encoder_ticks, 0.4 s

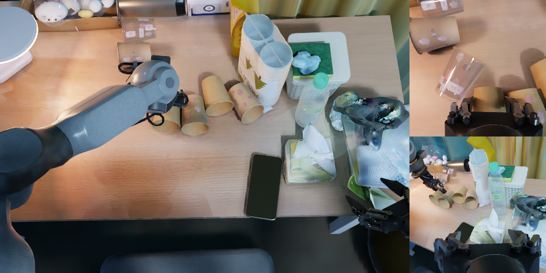R joints 63 -53 -94 122 38 -41 -50, 325 -388 250, 65 41 -64, 41 -90 -16, 89. L joints -12 -81 79 -52 -135 35 -44, 614 21 34, 26 -3 -96, -11 -99 0, 58. Camera 111 -51 1336, 30 -1 -95, -4 -100 0
2769,1444,983,3435,2483,1577,1480,89,1907,1130,2943,1458,510,2442,1549,58

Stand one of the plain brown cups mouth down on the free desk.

2704,1524,970,3444,2603,1580,1573,89,1895,1121,2982,1468,487,2435,1569,50
